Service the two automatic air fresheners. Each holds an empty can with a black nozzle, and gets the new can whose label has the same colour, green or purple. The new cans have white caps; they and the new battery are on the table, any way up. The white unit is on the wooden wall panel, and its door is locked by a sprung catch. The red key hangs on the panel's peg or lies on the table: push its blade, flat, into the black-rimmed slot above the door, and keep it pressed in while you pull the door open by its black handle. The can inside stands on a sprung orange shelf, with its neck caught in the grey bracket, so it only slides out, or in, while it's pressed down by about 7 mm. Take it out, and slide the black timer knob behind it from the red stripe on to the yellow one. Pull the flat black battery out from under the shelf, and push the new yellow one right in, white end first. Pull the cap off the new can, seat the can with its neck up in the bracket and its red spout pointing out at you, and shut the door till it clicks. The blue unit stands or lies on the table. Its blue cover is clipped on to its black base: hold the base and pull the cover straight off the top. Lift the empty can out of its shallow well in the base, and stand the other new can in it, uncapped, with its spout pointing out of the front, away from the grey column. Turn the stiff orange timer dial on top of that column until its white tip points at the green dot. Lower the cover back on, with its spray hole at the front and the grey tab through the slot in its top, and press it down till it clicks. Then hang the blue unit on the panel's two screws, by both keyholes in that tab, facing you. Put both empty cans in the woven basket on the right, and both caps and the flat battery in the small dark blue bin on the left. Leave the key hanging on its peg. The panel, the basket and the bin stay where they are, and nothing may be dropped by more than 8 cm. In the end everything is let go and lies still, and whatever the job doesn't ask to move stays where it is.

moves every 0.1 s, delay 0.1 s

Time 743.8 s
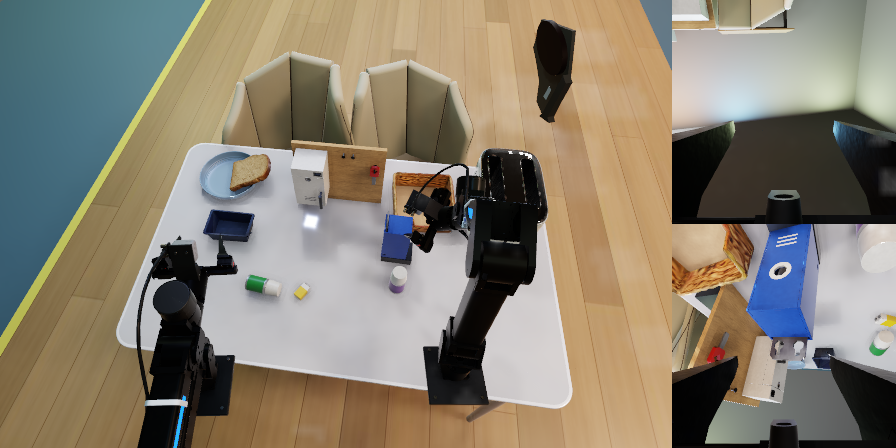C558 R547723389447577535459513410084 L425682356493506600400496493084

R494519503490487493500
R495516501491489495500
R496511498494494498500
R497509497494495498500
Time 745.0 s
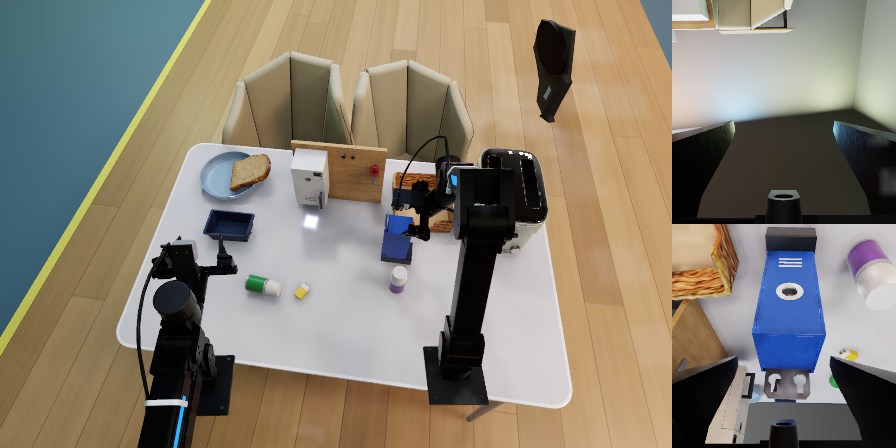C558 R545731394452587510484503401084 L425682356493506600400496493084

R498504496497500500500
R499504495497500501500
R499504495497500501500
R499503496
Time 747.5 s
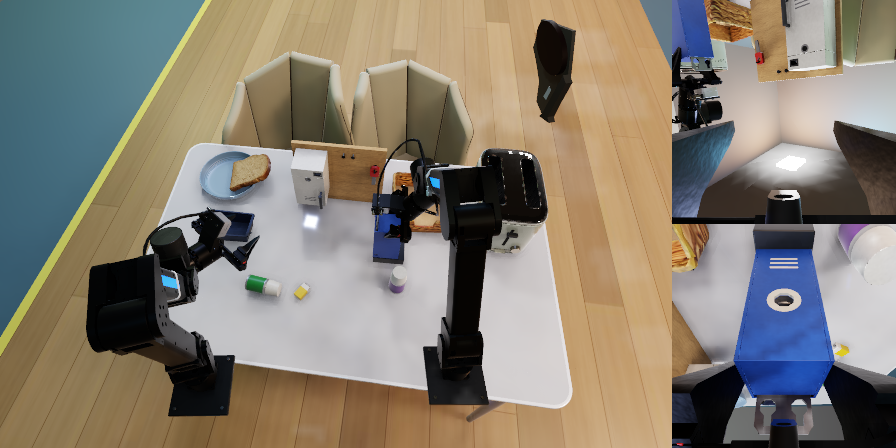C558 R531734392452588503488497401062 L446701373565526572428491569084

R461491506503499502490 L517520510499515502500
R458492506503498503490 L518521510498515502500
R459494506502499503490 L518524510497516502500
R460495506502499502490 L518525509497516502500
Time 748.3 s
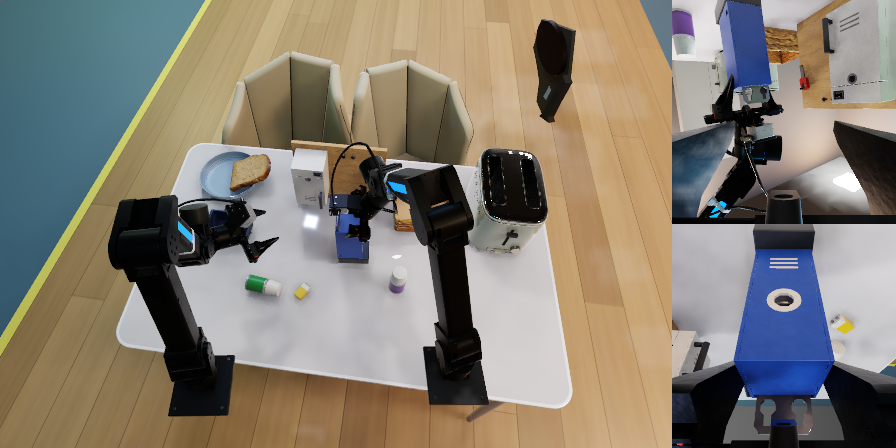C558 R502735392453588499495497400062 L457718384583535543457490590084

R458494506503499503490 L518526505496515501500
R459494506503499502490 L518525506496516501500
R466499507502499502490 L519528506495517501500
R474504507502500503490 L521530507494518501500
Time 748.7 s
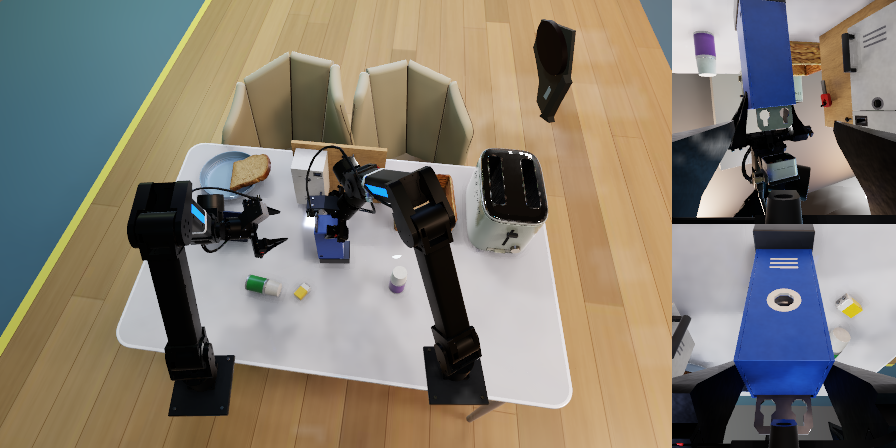C558 R488736393453588499498498400062 L463727390588539526475492596084

R483504505502500502490 L517524502495515500500
R490502507503501502490 L517524501495515500500
R492500509504501503490 L519526505495517500500
R492499509504500504490 L516523502495514500500
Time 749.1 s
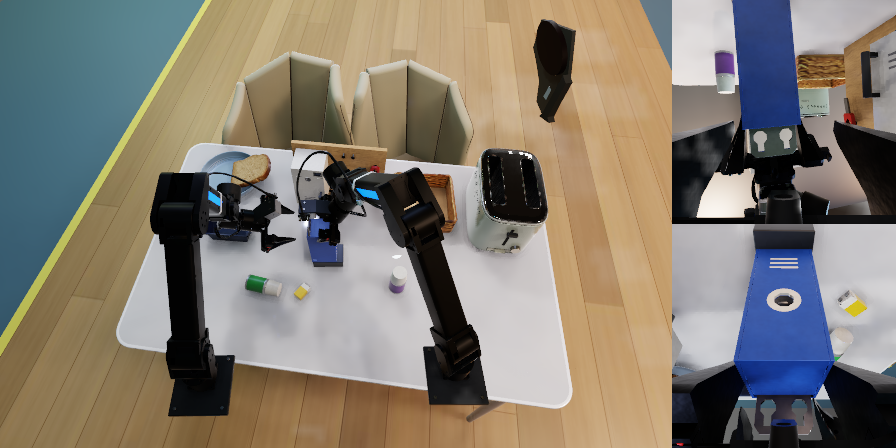C558 R486740393453588498498497400062 L469736395590543507495494600084

R494499507503500503490 L510513493495508499500
R495499506503500503490 L503506493496502498500
R495499506503500502523 L501503495497500498500
R494499506503500502523 L501503496497500498500
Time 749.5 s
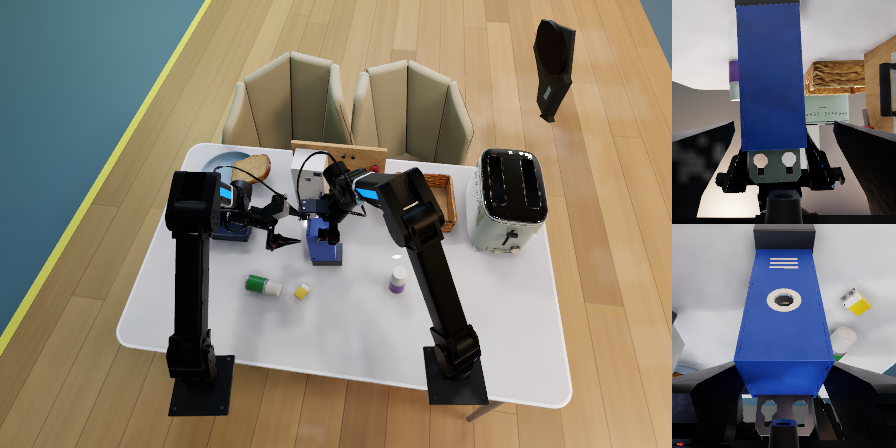C558 R485740393452588499498497400065 L471739395590544501501496600084

R495499506503500502519 L501503495497500498500
R497499504 L501503495497500498500
R498499502 L501502496
L501501497
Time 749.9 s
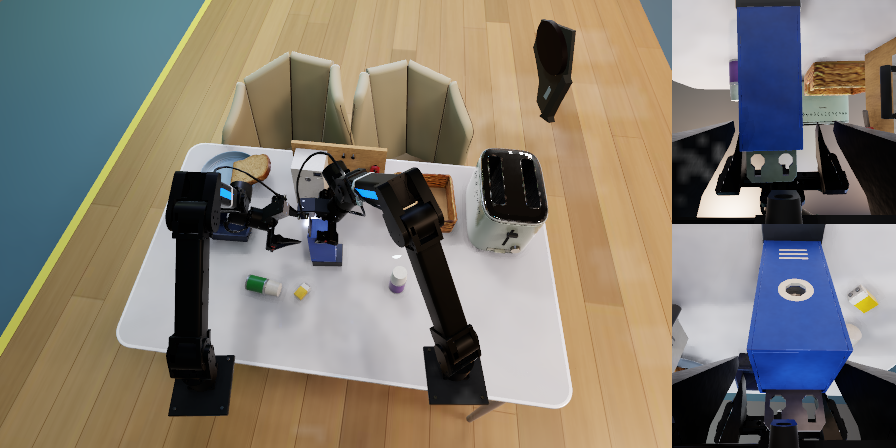C558 R484740394451587501498500400083 L471739394590543500501497600084

hold
R508487500
R516475500
R515474500
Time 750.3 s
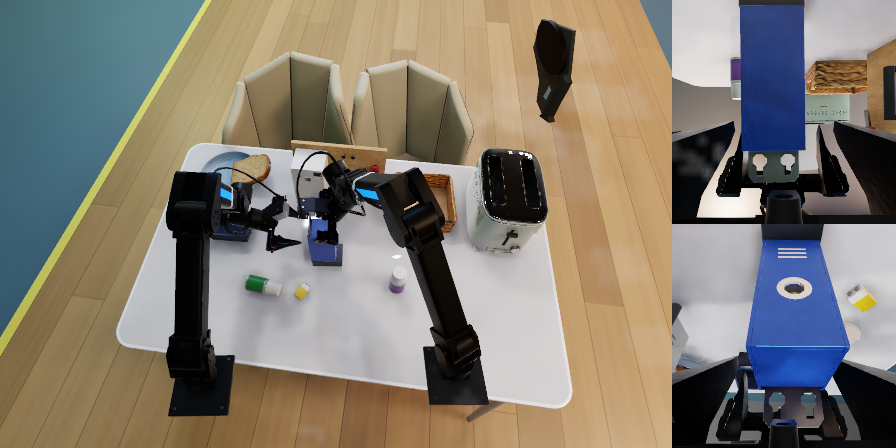C558 R485737394451587500498499400083 L472739394591542500501498600084

R519474499500500501500
R523474496499499502500
R521473496499499503500
R521490497500499507500
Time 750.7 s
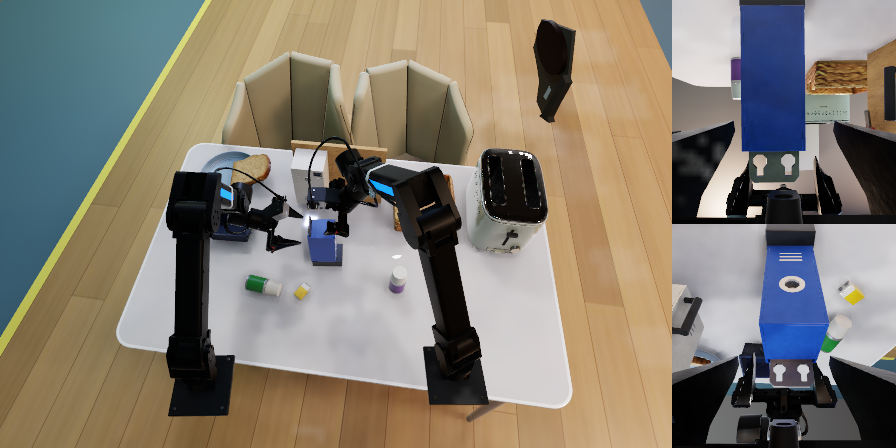C558 R493726395448586501497500400083 L472740394591542500501498600084

R522506495500499511500
R516521498500498513500
R509527502502499514500
R504529502502499512500
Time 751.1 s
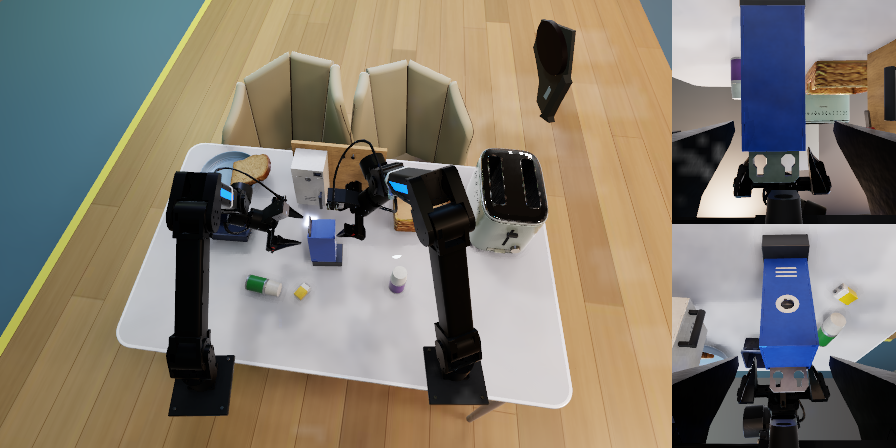C558 R500733393436577501496498400083 L472740394591542500501498600084

R502531500502498510500
R500531502502498510500
R501533502502499509500
R501534502502500509500
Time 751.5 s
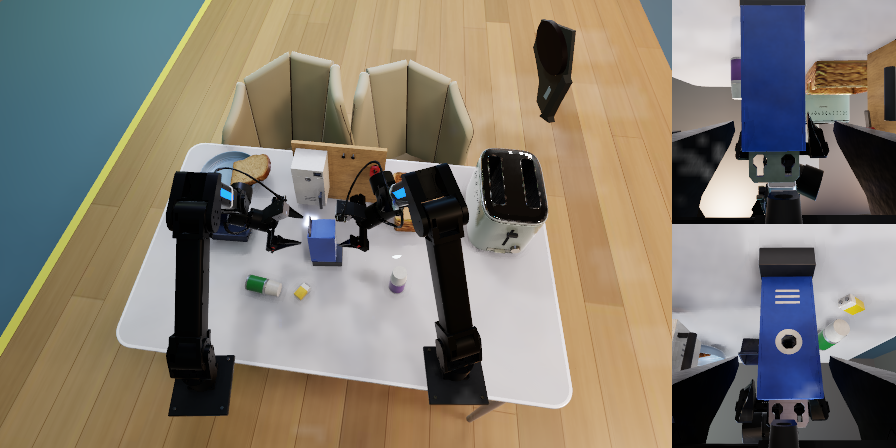C558 R501746393428569500497497400083 L472740394591542500501498600084

R499534503502499508500
R499531502501499507500
R499518502501499505500
R499513503502500504500
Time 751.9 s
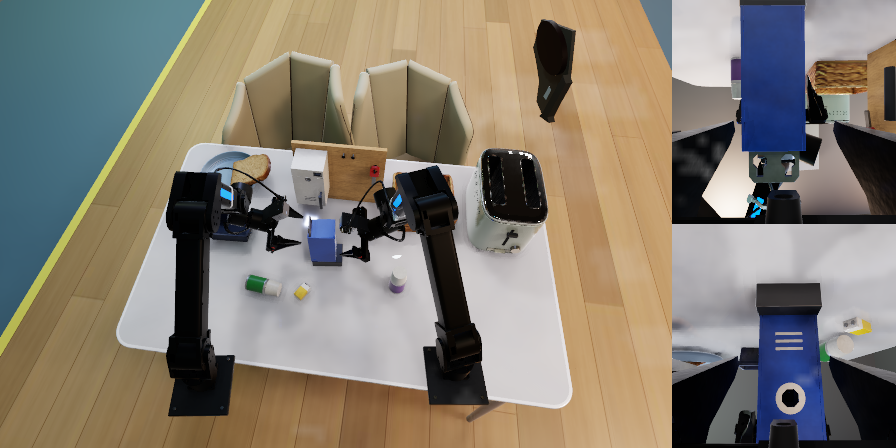C558 R501759393422563500498498400083 L472740394591542500501498600084

R499514503502500503500
R500516501500500503500
R500513501
R500510501
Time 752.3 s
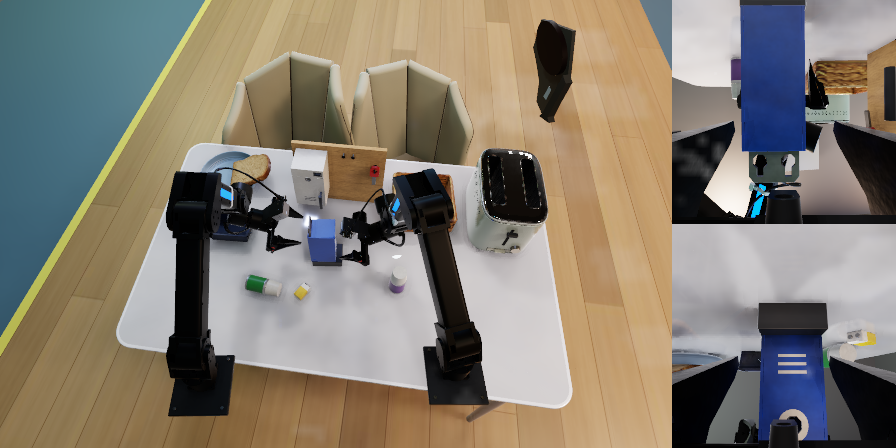C558 R500764394420560501498499400083 L472740394591542500501498600084

R499508500500500502500
R500507500
R500507500
R500507501
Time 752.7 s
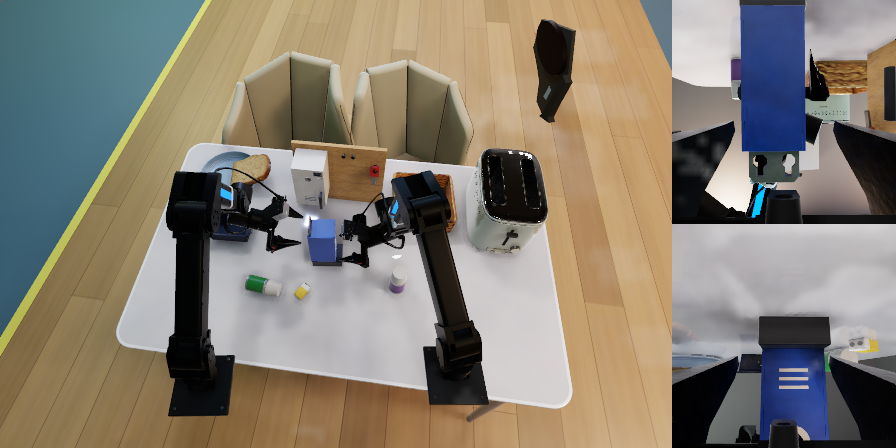C558 R500767394419559501498499400083 L472740394591542500501498600084

R500507500500500502500
R500504499
hold
hold
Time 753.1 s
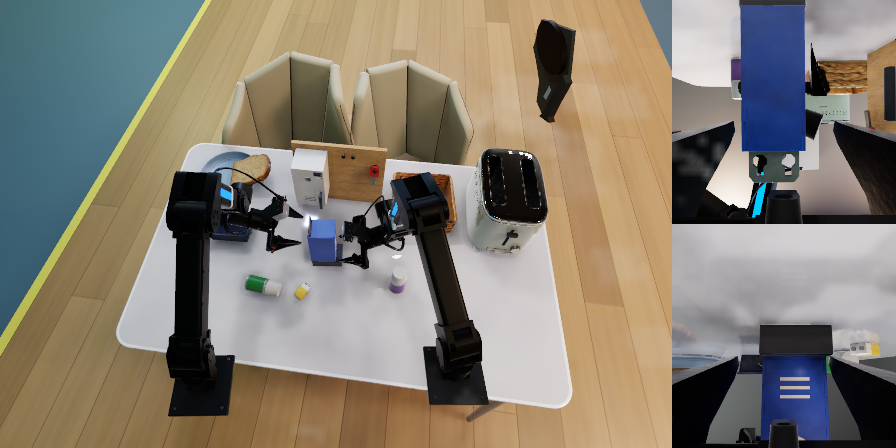C558 R500769394418558501499500400083 L472740394591542500501498600084

hold
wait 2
R504501497 L502500498
R506501495499501499500 L504500496
R507501495 L505499497500501500500
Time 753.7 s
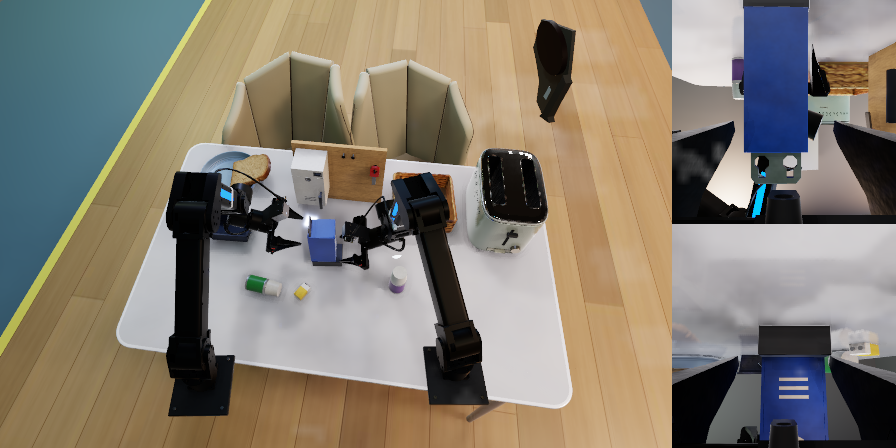C558 R501770393418558501498498400083 L472740392591542499501500600084

R506499497 L506496498
R506498499 L505496498
R505497499502501500500 L504496498
R502497500 L503497500
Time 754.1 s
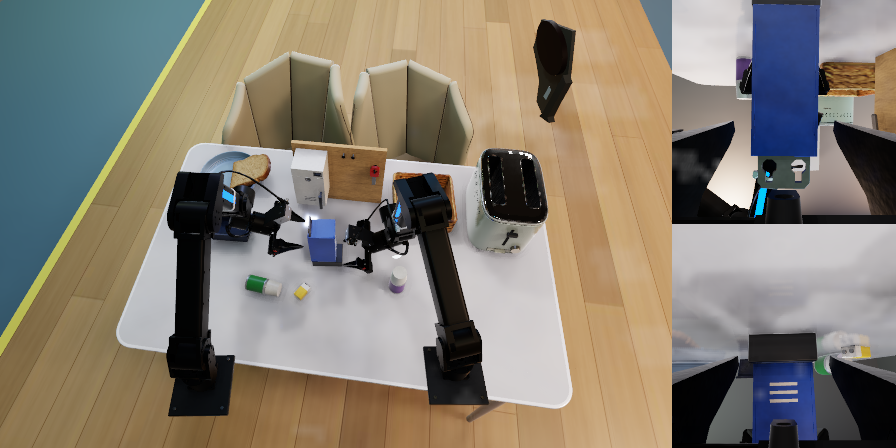C558 R503770390419558501497497400083 L473740390591542498502501600084

R500496502 L502497502
R499496503 L501497503
R500497503 L500497502
R500497502 L500497502
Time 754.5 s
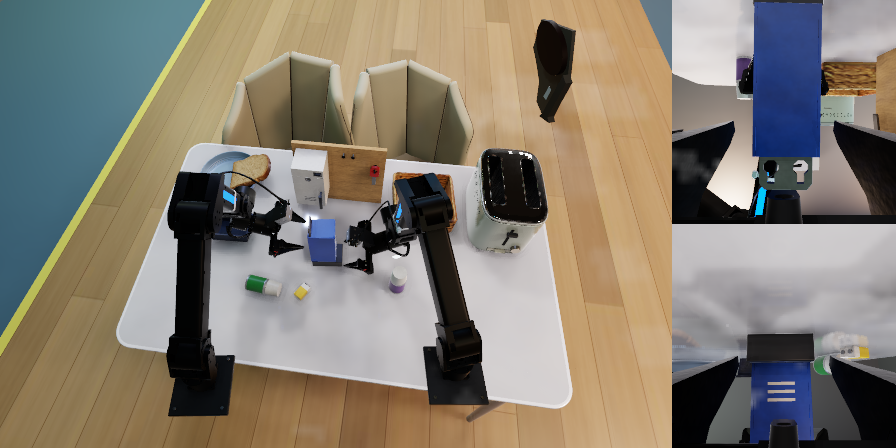C558 R503770390419558502497498400083 L474740390591542498502500600084

R500497502 L500497502
R500498502 L500497502
L500498501
hold
hold
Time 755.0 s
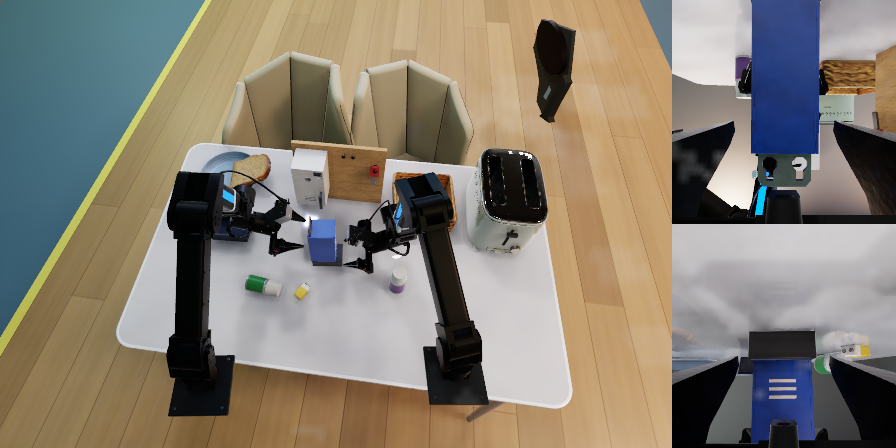C558 R503769391419558502497498400083 L474740391591542499502500600084

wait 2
R494504500 L511505500
R487509501 L521509500
R483513500 L528513500
R482514498 L527515500500500501500
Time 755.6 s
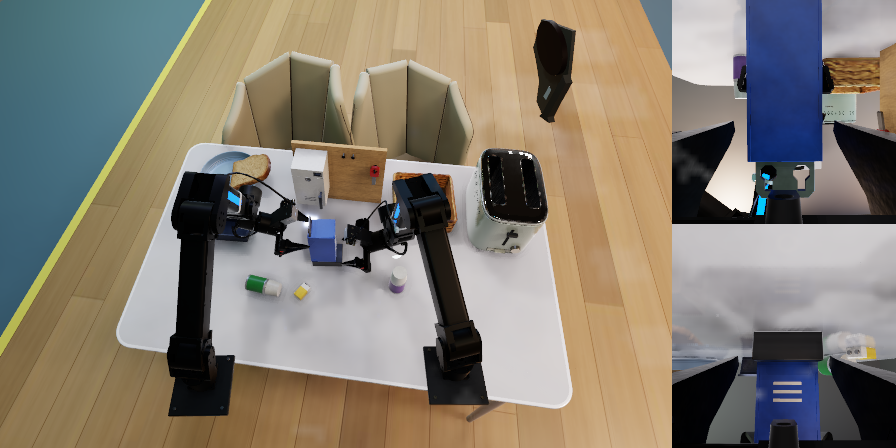C558 R501771392419558503496500400083 L479741391591541498503498600084

R488511499 L517514500
R493507500 L508509501
R498505500500501500460 L501506501499499501460
R499504499500500500460 L498506500499499501460
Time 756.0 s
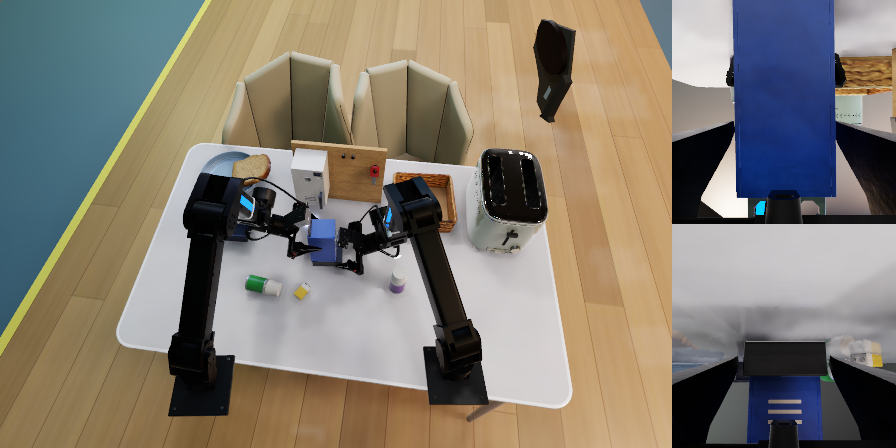C558 R496773392419558502497500400076 L486743390591541498504498600077

R500503498500500499460 L498505500499499501460
R500503498500500499460 L499505499498500501460
R500504499500500499460 L499505499498500501460
R500503499500500499460 L499505498499500501460
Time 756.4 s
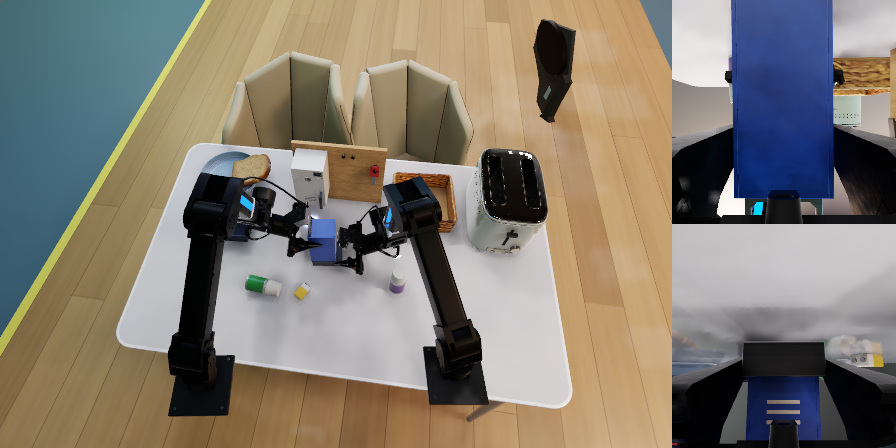C558 R496773392419558502497499400066 L486743391591541498503498600062

R500503499 L499499498
R501503499 L499493499
R501503500 L499487499
R501503500 L500482499
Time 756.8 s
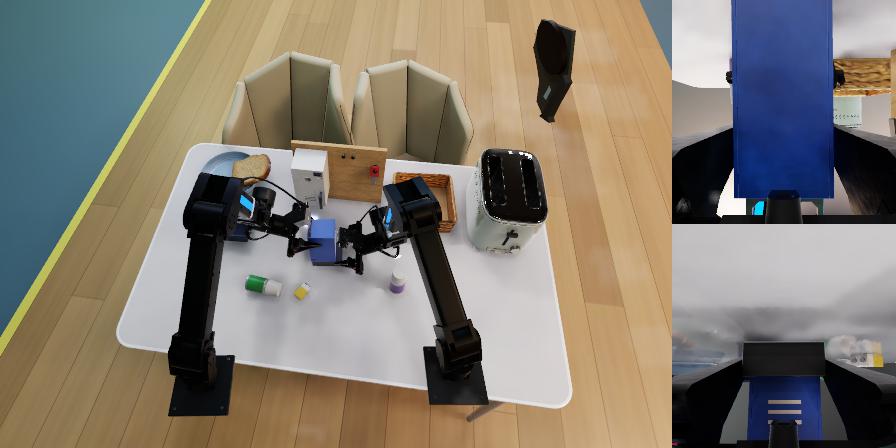C558 R496773392418558502497500400066 L486743391590543498503498600062

R501503499 L501470499
R503503501 L502458500500501496490
R506504503501502497490 L504445501500501493490
R505503503 L505441501500502492490
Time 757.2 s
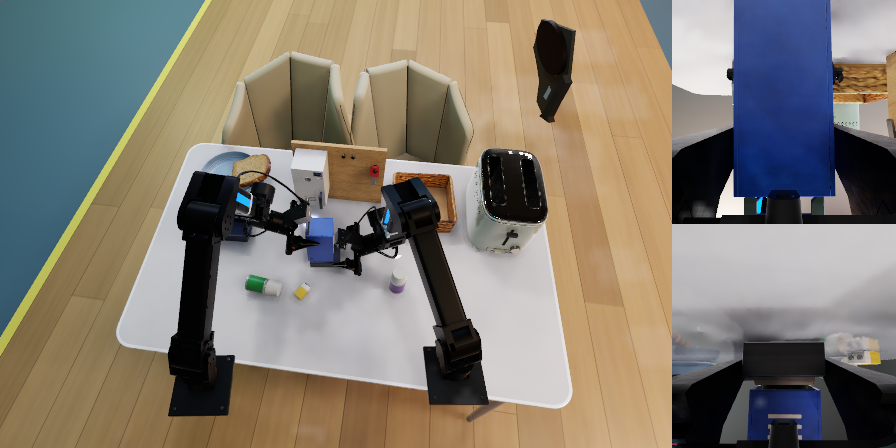C558 R495773391418557501498499400066 L484735390588548499502499600062

R504503502 L505450500501502493490
R503502501 L504453499500501494490
R502502501 L503451499500501495490
R502502501 L503454499500501495490
